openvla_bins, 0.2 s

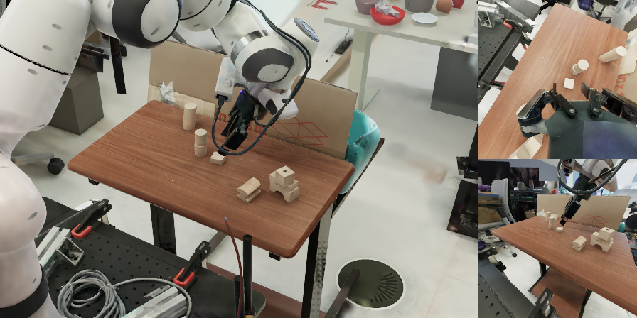R -34 -37 1421, -50 64 59, 9 -64 77, 64. Camera 876, 0 -80 -59

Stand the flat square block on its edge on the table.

127 132 132 127 130 155 186
